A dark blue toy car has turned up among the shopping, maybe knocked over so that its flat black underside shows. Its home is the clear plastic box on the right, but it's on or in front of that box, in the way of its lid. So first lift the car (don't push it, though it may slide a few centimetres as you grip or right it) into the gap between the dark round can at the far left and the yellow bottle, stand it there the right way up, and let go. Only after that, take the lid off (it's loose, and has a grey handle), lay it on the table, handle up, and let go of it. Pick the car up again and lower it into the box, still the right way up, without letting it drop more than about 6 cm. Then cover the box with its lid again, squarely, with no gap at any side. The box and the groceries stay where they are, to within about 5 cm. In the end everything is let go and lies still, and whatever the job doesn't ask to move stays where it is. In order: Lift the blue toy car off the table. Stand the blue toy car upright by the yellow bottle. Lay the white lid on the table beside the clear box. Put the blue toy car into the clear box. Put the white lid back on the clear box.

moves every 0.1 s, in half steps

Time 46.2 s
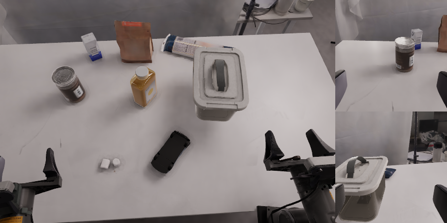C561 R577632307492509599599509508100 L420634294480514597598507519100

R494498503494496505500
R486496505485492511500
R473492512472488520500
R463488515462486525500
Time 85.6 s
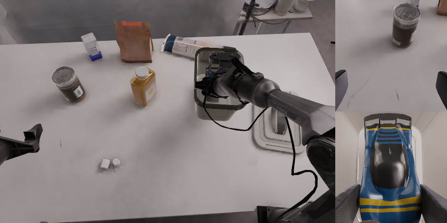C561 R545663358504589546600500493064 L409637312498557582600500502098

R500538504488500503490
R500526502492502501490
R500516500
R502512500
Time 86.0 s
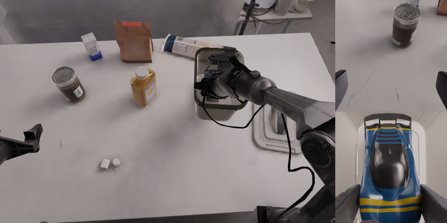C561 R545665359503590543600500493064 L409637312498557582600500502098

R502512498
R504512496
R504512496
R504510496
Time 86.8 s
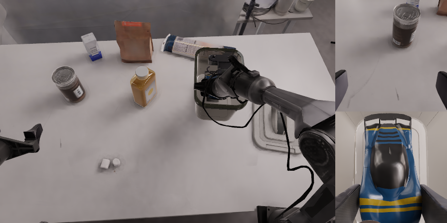C561 R545667359503591542600500492064 L409637312498557582600500502098

hold
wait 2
R500500498500500500517
R500500498500500500517
R500500498500500500514
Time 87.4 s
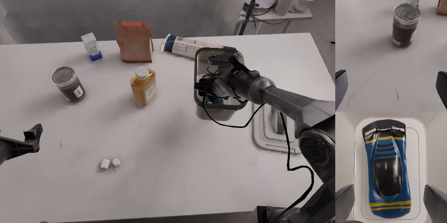C561 R545667359503591542600500492078 L409637312498557582600500502098

hold
hold
hold
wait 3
R502482500502500500500
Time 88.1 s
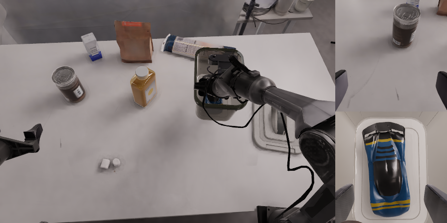C561 R545666359503591542600501492079 L409637312498557582600500502098

R502462500504500498500
R502438500506500499500
R502424498506500499500
R506412499508500499500
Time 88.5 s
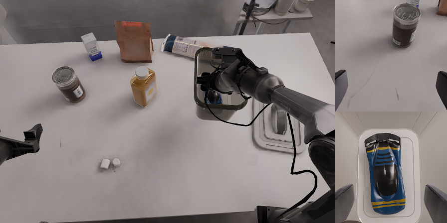C561 R546657359503589546600501491079 L409637312498557582600500502098

R510408495508500499500
R535412489506502499500
R555418485504502498500
R592446478502506498500
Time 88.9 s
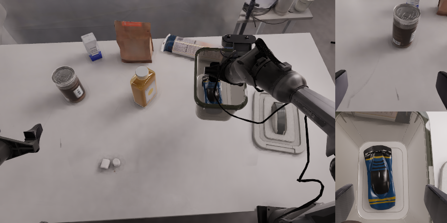C561 R551643358503586550600501491079 L409637312498557582600500502098

R617470472500508498500
R632506457496510500500
R631528449496508500500
R623546444498506502500
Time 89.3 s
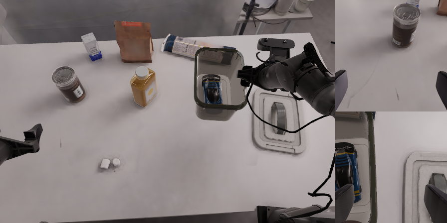C561 R573643350507587549599501485079 L409637312498557582600500502098

R615556443500504500500
R598566450
R582570457
R561562469
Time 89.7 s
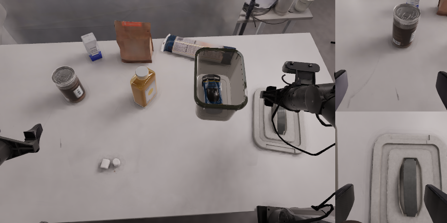C561 R590654341508587548599501483079 L409637312498557582600500502098

R548552476502498498500
R535538485502498498492
R529530486502500498492
R521524490500500500479
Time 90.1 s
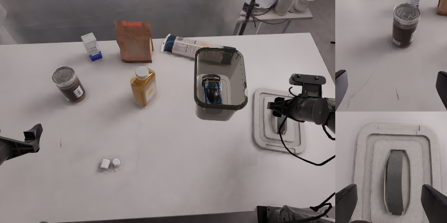C561 R596659338508587549599500484072 L409637312498557582600500502098

R517520491500500502483
R508514497500500502491
R504510498
R500508500
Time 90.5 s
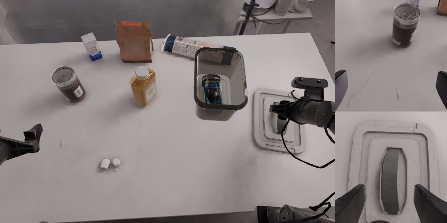C561 R598661337508586550599500485055 L409637312498557582600500502098

R500508500
R500508500
R500508500
R500506500
R500506500
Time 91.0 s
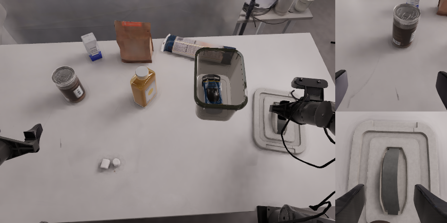C561 R598662337507587549599501484055 L409637312498557582600500502098

hold
hold
hold
hold
R501512506
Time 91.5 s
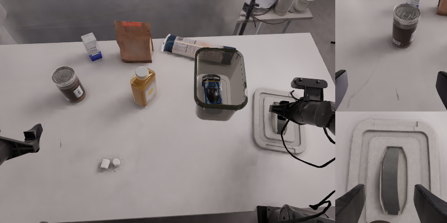C561 R598662337507587549599501484055 L409637312498557582600500502098

R503526512
R504540520
R504548522500498500500
R504546524
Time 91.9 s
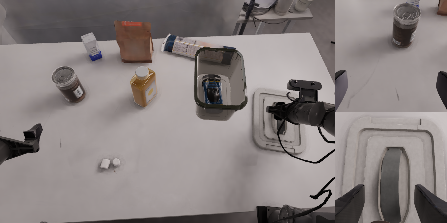C561 R598668339507587549599501484055 L409637312498557582600500502098

R504542522502496498500
R504534520
R505530516
R503522512
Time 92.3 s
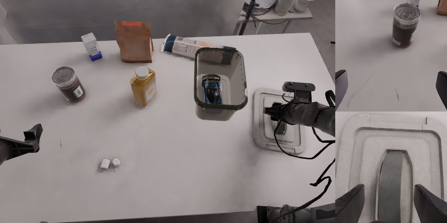C561 R599675343507587549599500486055 L409637312498557582600500502098

R501516510
R501508506500500500493
R500504504500500500493
hold
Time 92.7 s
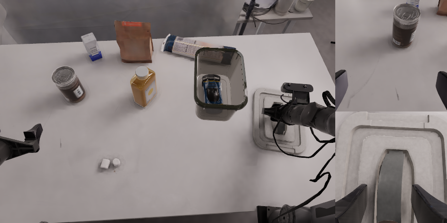C561 R599677343507587549599500486048 L409637312498557582600500502098

R500498504
R500496504
R500496504
R500496502502500500489
R500496502502498500489
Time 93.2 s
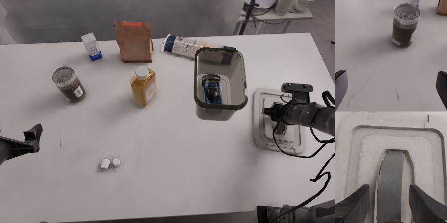C561 R599677343506587549599501486041 L409637312498557582600500502098

R500496502502498500494
hold
hold
hold
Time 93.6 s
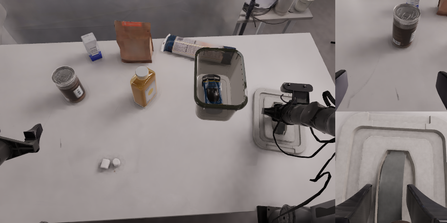C561 R599677344506587549599501487038 L409637312498557582600500502098

R502498500500502500462
R500498500500500500462
R500498502500502500476
R500498502500500500477
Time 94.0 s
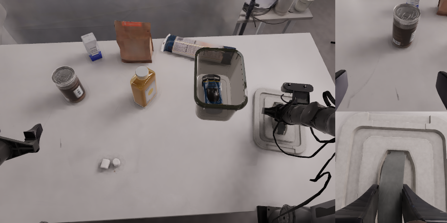C561 R599677343506587549599501486024 L409637312498557582600500502098

R500498502500500500477
hold
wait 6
R500478498
R500458498
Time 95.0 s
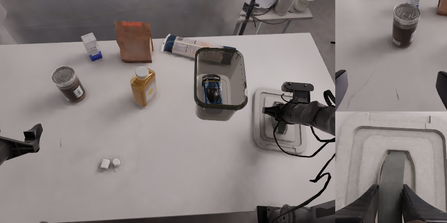C561 R599675344506587549599501486024 L409637312498557582600500502098

R494418501
R490390503
R482366504
R471356506
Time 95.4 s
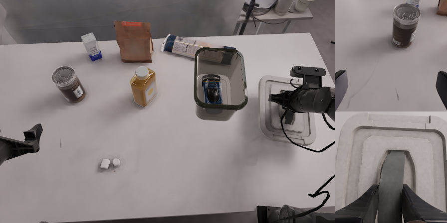C561 R597657345506586550599501486024 L409637312498557582600500502098

R445366513498498500490
R422380522498496500490
R391424535498494502490
R374458544498492502490
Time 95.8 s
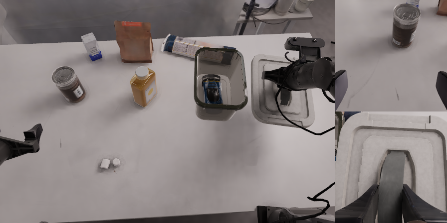C561 R586638350505586551599501489024 L409637312498557582600500502098

R361490551498492500490
R359506555496492500490
R367508555496494500490
R375506554498494500490
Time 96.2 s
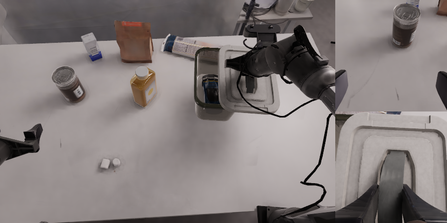C561 R559637360500587550600502496024 L409637312498557582600500502098

R396508544
R417510535500498498490
R444518523
R460526519498498498490
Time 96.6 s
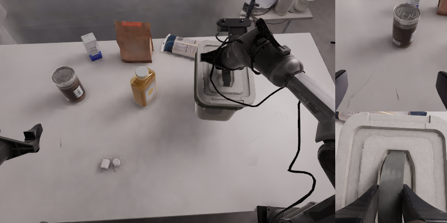C561 R545638365500586550600502498024 L409637312498557582600500502098

R481528510
R491528507
R496518506
R498514504
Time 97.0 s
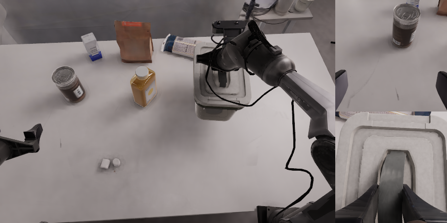C561 R543640366500587550600501498024 L409637312498557582600500502098

R500512502
R500512502
R500512502
R498512502
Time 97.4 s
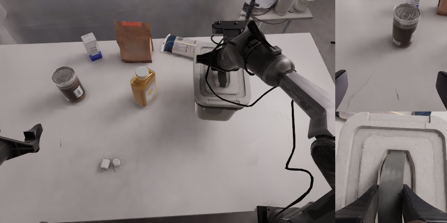C561 R543641366500587550600501498024 L409637312498557582600500502098

R500510502
R500508500
hold
hold
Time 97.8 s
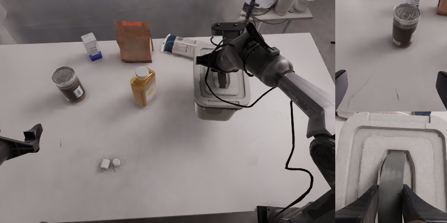C561 R544642366500587550600501498024 L409637312498557582600500502098

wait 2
R500506500
R500512502500502500490
R500518502
R500520500
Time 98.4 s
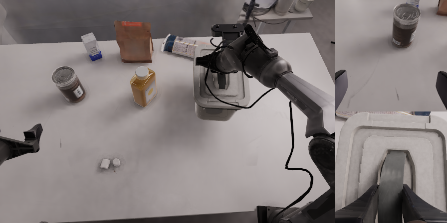C561 R544644367501587550600501498024 L409637312498557582600500502098

R500520500
R500518500
R500510500
R500504500
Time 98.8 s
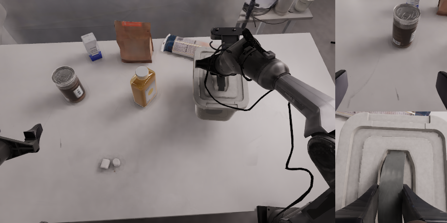C561 R544646367501587550600501497024 L409637312498557582600500502098

hold
hold
R500502500500500500537
R500502500500500500537
R500502500500500500529
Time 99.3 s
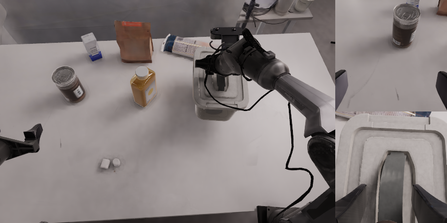C561 R544646367500586550600501497049 L409637312498557582600500502098

R500504498498502500509
R500504498
hold
hold
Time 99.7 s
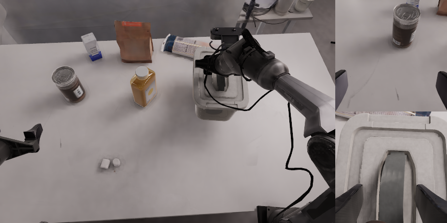C561 R543646367500587550600501497058 L409637312498557582600500502098

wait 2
R503482490
R503464484
R500432472
R497404464
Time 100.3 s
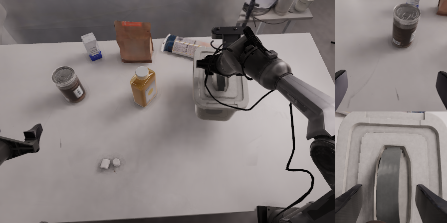C561 R544644365503588548600499496058 L409637312498557582600500502098

R495392457
R496394455
R497412462
R499428468
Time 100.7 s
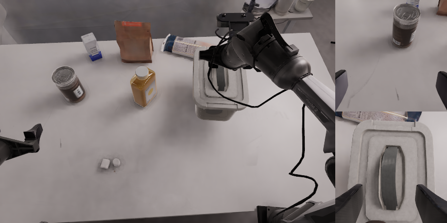C561 R544627358502587549600500496058 L409637312498557582600500502098

R498442474
R498450478
R496458482
R495464486
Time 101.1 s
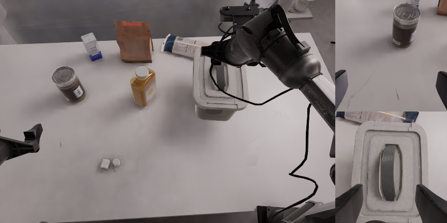C561 R544622355503587549600499496058 L409637312498557582600500502098

R495474490
R497480494
R496484496
R496486496
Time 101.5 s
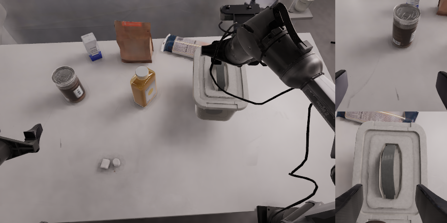C561 R544621355503587549600499496058 L409637312498557582600500502098

R496486496
R496486496
R496488496
R496492498
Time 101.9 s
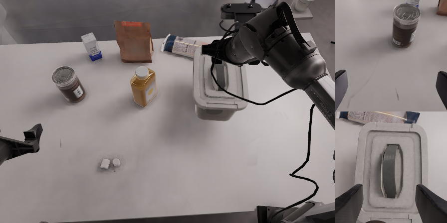C561 R544619354501587549600501496058 L409637312498557582600500502098

R498496500
hold
hold
hold
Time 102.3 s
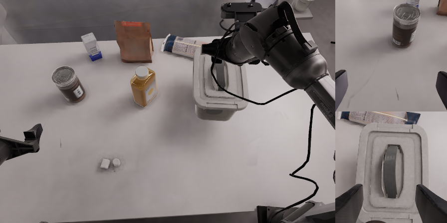C561 R543619354501587550600501497058 L409637312498557582600500502098

hold
hold
hold
hold
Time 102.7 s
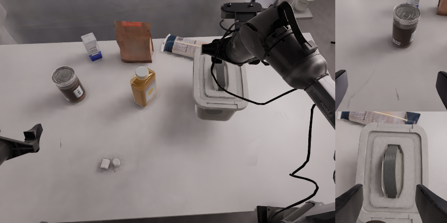C561 R543619354501587550600501497058 L409637312498557582600500502098

hold
hold
hold
hold
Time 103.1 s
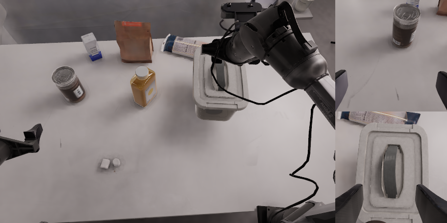C561 R543619354501587550600501497058 L409637312498557582600500502098

hold
hold
hold
hold
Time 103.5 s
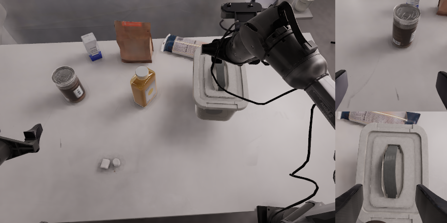C561 R543619354501587550600501497058 L409637312498557582600500502098

done
